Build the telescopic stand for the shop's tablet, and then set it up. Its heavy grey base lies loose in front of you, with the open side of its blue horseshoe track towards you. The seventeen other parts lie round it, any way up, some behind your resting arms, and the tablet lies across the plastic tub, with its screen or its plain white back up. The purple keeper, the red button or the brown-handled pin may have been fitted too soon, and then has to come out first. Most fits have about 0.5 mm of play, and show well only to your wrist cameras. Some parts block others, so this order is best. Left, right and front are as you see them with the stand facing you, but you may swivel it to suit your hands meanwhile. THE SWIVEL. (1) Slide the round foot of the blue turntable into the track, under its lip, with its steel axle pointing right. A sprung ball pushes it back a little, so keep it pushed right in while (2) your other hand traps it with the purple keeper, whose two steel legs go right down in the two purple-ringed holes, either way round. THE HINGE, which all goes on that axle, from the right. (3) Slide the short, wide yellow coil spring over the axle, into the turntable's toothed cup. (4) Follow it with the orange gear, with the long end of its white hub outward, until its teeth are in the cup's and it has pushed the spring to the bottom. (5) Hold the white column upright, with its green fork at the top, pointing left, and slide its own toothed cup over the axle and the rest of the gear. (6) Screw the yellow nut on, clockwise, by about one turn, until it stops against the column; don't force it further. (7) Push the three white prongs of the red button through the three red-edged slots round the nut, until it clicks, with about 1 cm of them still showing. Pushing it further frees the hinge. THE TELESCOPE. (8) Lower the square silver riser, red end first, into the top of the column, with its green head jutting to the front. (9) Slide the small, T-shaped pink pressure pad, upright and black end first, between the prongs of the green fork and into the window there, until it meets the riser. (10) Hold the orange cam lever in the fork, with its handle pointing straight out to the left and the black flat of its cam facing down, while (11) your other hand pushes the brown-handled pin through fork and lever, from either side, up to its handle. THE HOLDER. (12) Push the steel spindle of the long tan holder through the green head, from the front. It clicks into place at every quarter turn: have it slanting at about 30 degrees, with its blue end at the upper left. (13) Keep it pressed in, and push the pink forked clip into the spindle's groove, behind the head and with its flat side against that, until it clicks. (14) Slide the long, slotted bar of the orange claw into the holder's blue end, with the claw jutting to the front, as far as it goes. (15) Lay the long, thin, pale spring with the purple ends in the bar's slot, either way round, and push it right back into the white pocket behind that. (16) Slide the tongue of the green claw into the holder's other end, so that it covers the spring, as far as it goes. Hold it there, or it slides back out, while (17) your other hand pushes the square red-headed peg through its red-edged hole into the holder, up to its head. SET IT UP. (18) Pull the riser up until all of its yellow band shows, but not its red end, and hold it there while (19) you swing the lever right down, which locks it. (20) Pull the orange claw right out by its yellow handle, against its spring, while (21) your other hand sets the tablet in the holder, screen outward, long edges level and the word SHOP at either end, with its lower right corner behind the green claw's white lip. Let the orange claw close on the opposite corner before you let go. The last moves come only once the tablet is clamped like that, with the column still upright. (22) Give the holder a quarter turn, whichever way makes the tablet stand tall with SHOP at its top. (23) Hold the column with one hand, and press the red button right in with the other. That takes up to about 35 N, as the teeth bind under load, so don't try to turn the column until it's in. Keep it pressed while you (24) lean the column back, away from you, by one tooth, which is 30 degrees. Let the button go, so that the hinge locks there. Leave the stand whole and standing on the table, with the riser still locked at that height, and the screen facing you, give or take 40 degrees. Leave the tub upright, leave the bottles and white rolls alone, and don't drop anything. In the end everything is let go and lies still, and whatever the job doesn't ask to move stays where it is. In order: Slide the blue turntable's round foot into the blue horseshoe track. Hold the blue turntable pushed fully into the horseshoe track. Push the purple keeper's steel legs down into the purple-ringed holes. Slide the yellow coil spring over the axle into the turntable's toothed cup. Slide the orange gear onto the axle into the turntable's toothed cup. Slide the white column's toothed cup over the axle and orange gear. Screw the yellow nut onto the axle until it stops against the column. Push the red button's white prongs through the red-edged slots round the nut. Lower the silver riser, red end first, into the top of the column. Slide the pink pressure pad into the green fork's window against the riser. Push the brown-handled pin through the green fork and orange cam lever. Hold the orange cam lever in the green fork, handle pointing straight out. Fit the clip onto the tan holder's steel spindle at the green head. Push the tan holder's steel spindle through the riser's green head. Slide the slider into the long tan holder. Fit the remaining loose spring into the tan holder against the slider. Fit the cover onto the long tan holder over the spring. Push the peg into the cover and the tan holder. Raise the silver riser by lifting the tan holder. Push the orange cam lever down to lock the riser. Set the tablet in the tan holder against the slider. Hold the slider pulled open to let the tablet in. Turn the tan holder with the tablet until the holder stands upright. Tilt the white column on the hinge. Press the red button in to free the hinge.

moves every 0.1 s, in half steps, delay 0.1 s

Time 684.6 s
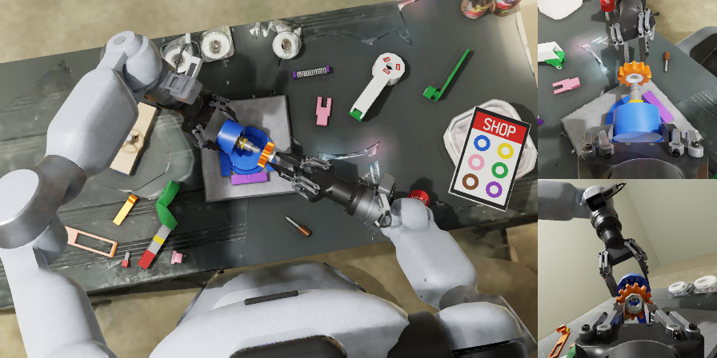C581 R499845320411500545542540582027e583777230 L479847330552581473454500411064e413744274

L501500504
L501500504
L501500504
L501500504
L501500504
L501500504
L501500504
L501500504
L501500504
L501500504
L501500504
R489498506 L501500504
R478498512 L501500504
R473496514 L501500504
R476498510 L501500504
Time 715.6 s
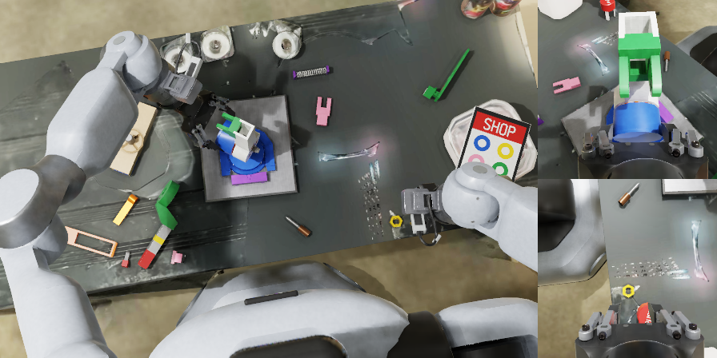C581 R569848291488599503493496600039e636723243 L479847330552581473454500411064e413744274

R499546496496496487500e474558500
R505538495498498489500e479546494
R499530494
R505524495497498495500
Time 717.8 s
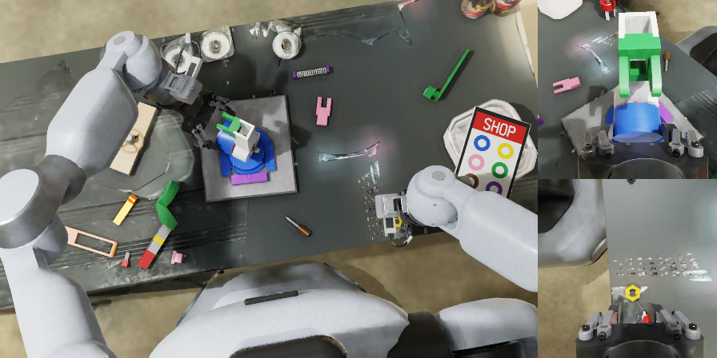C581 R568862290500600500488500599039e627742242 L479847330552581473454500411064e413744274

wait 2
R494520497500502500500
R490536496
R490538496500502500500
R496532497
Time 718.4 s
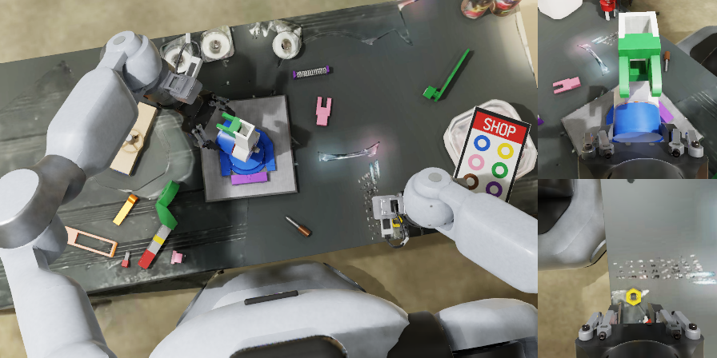C581 R567867289500600500489500599039e626745241 L479847330552581473454500411064e413744274

R498526502e483526481
R498524500e481526479
R496516497
R500514500
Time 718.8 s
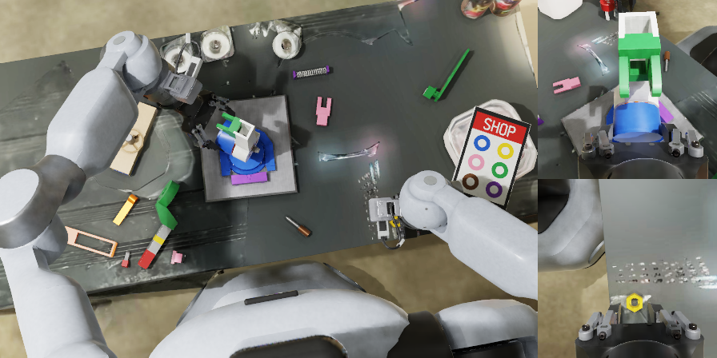C581 R567871289500600500489500599039e623749239 L479847330552581473454500411064e413744274

R500514502
R500516502
R500516502e485520481
R498512500e484520477
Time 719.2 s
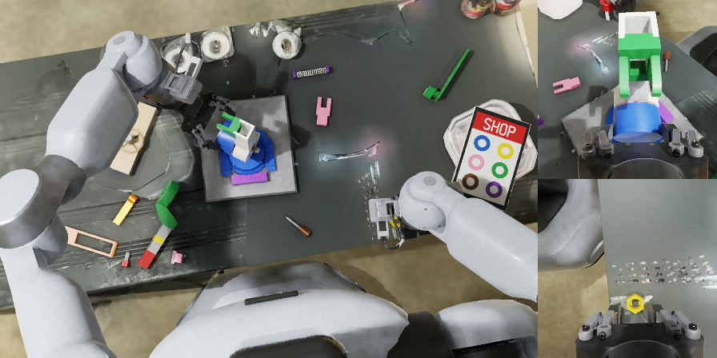C581 R567874290500600500489500599039e621751238 L479847330552581473454500411064e413744274

R496506497500502502461
R500502500500502500461
R500502502500502500473
R498502500500500500477
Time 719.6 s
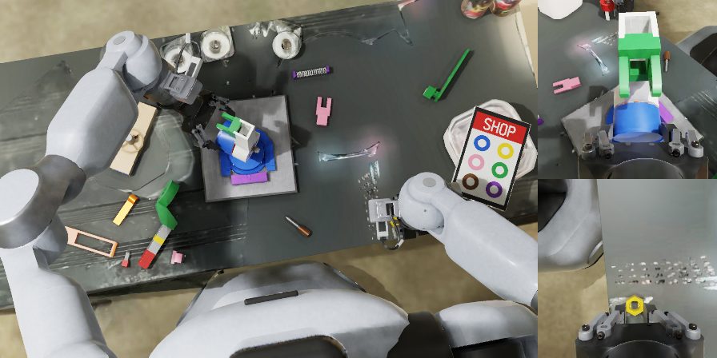C581 R567875289500600500490500599024e620752235 L479847330552581473454500411064e413744274

R498502500500500500477
R498502500500500500477
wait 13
R491478503501502506490
R483454507500504510490
R473452518503508519490
R460466522505510527490
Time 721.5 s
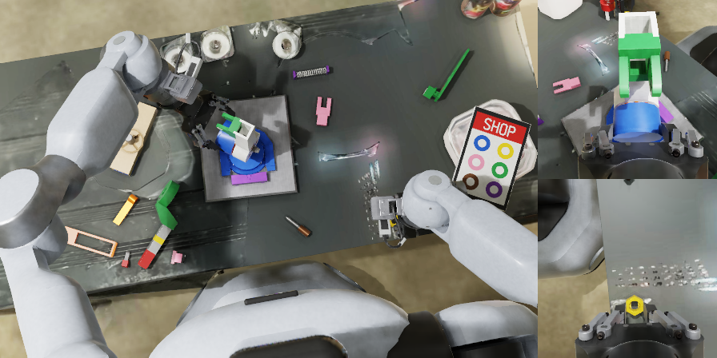C581 R564870290494600500492499600024e622751234 L479847330552581473454500411064e413744274

R458476519504512533490e499500459
R456476523504514535490e495506461
R453478526504516535490
R455480525504514535490
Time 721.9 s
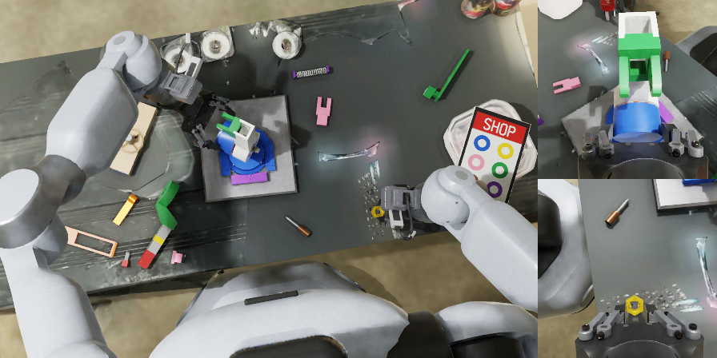C581 R553864295467594505503495600024e622750227 L479847330552581473454500411064e413744274

R455482525504514535490
R455484525502516533490
R453484524502516535490
R453484524504514535490
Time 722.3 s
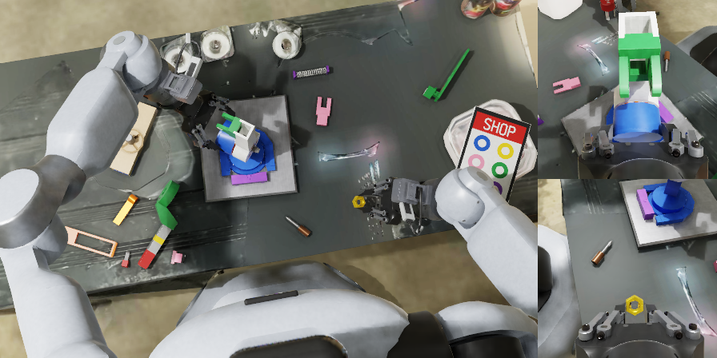C581 R543860299447584511512495599024e619753223 L479847330552581473454500411064e413744274

R457486523504514533490
R454486522502516535490
R453486524502516535490
R455486525502514535490
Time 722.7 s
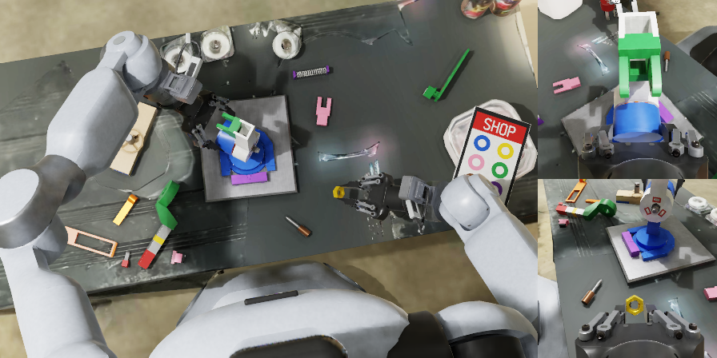C581 R533856304429568519523497597024e614758219 L479847330552581473454500411064e413744274

R453484526504514535490
R455486529504516535490
R453486524502514535490
R453486526502514535490
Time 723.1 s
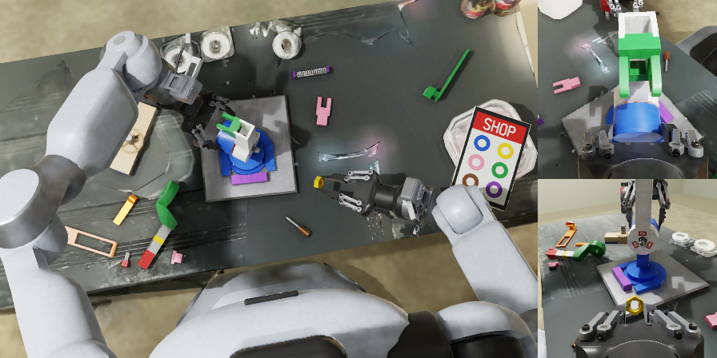C581 R521852309415543529534503594024e604765218 L479847330552581473454500411064e413744274

R453486528502516535490
R453488526502516535490
R453488524504514535490
R453488526504514535490
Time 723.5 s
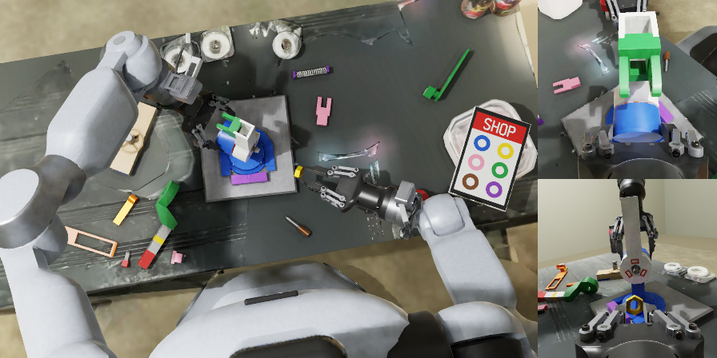C581 R512848313410522538541509591024e594772220 L479847330552581473454500411064e413744274

R457490525501512529490
R462494522500510522490
R470494521501506516490
R482498513501504508490
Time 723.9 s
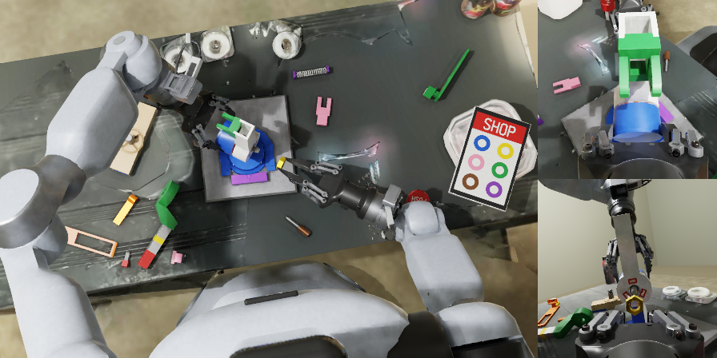C581 R502846318411503545545517588024e582777224 L479847330552581473454500411064e413744274

R488498512
R484498509500502502490
R482498509
R482498509
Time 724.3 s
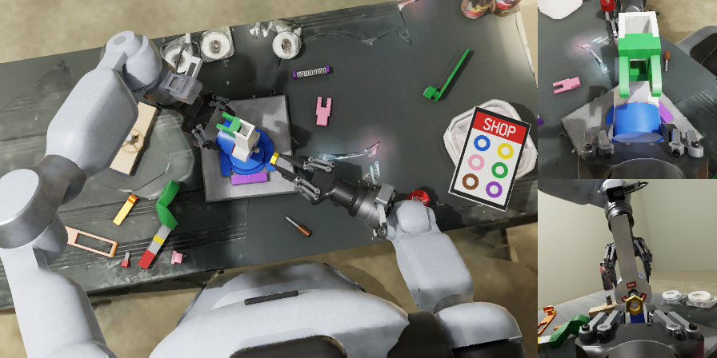C581 R500846319411501546546517587024e579778226 L479847330552581473454500411064e413744274

R484500509
R485498507500500502490
R485498507
R489500506
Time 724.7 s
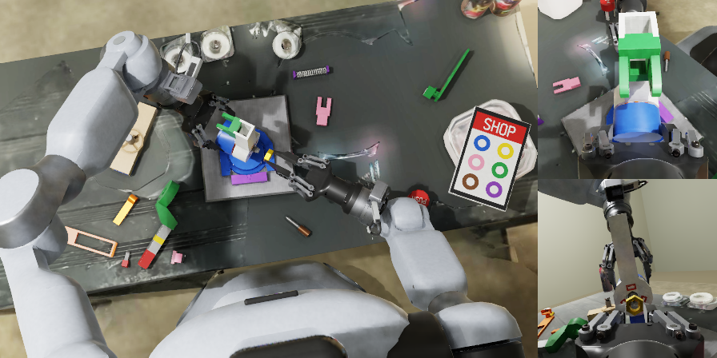C581 R497845321412501547546518587024e578779227 L479847330552581473454500411064e413744274

R493500503
hold
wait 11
R493498505
R488496508
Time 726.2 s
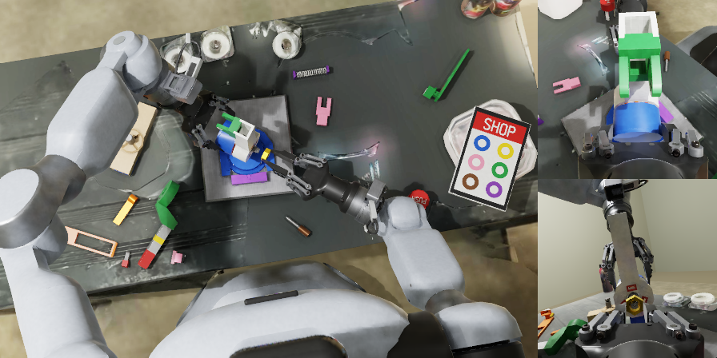C581 R496846322412501547546518587024e577779228 L479847330552581473454500411064e413744274

R486496508
R487496506
R491498505
R493498505
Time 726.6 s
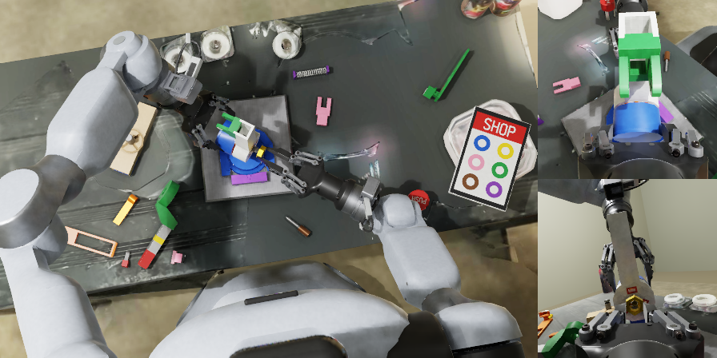C581 R494845323412501547546518587024e576779229 L479847330552581473454500411064e413744274

R495500505
R493500505
R493502503
R493500503
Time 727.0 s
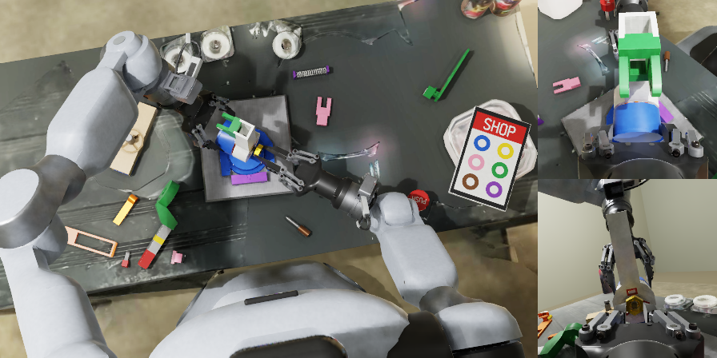C581 R492845324411501547546518587024e575780229 L479847330552581473454500411064e413744274

R495500503e504500511
Re506498511
hold
hold
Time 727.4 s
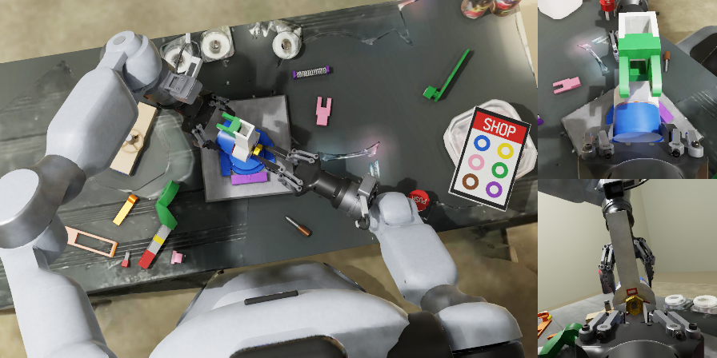C581 R492845324412501547546518587024e576779230 L479847330552581473454500411064e413744274

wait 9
R498500502
hold
R498500502459500524490
R496500501417500545490
R495500503404500551490
